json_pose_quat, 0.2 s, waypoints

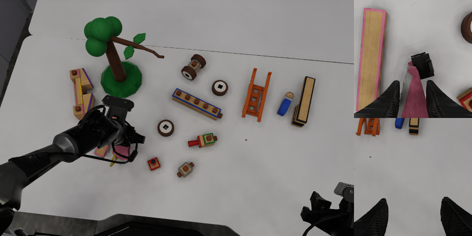R 198 -323 261, 60 -4 -80, -9 -100 -1, 49. L 320 162 89, 24 -2 -97, -9 -100 0, 24. Camera 108 -23 870, 34 5 -94, 15 -99 0
{"right": {"position": [0.198, -0.323, 0.261], "rotation": [0.009, 0.948, -0.043, 0.315], "gripper": 0.049}, "left": {"position": [0.320, 0.162, 0.089], "rotation": [0.004, 0.992, -0.044, 0.120], "gripper": 0.024}}

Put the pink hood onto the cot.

{"right": {"position": [0.198, -0.323, 0.262], "rotation": [0.012, 0.948, -0.044, 0.316]}, "left": {"position": [0.322, 0.159, 0.096], "rotation": [0.010, 0.991, -0.042, 0.125], "gripper": 0.023}}
